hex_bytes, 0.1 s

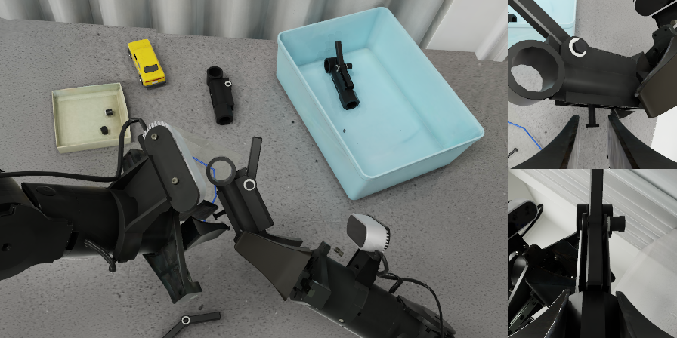R 50 476 190, -89 -25 39, 1 83 56, 30. L -1 461 206, 69 65 32, 42 -1 -91, 17. Camera 714, 9 86 51, 99 -11 0

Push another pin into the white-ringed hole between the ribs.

7FB7FE801800800800FFF7FD8007FA800800800D3E
